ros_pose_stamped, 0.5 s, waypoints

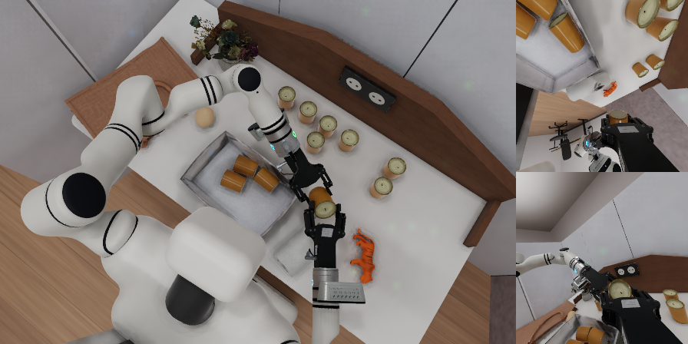R 296 -87 231, 84 55 -3, 52 -80 -30, 61. L 316 -57 213, -21 -79 -58, 85 -44 28, 48. Camera 76 -66 1118, 22 17 -96, 59 -81 -1
right_pose: {position: {x: 0.2957, y: -0.0870, z: 0.2306}, orientation: {x: -0.709, y: -0.099, z: -0.631, w: 0.299}}
right_gripper: {position: 0.0605}
left_pose: {position: {x: 0.3164, y: -0.0567, z: 0.2133}, orientation: {x: 0.788, y: 0.408, z: -0.312, w: 0.339}}
left_gripper: {position: 0.0480}

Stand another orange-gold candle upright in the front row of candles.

right_pose: {position: {x: 0.2960, y: -0.0838, z: 0.2309}, orientation: {x: -0.710, y: -0.100, z: -0.628, w: 0.302}}
right_gripper: {position: 0.0372}
left_pose: {position: {x: 0.3174, y: -0.0568, z: 0.2130}, orientation: {x: 0.787, y: 0.410, z: -0.311, w: 0.340}}
left_gripper: {position: 0.0374}
